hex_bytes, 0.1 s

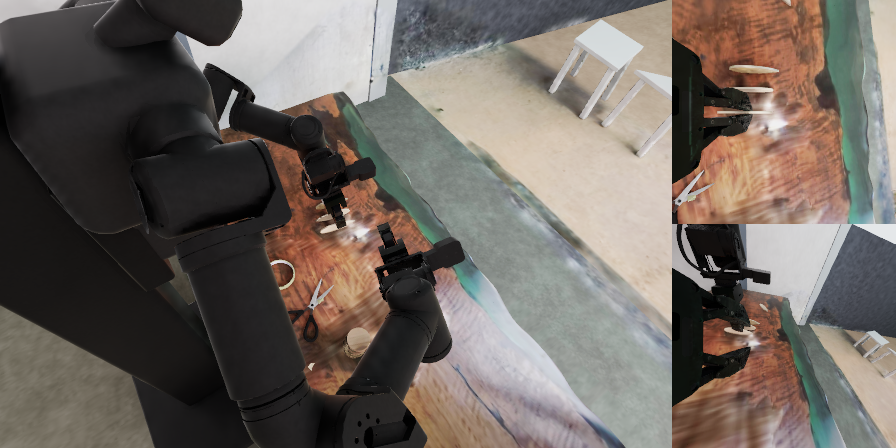R 131 798 501, 0 62 79, 38 73 -57, 43. L 13 922 631, 17 98 5, 36 -2 -93, 4. Camera 960, 0 83 56, 100 0 0

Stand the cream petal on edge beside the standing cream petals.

8008008008008008008A47F680781E800800800FFF
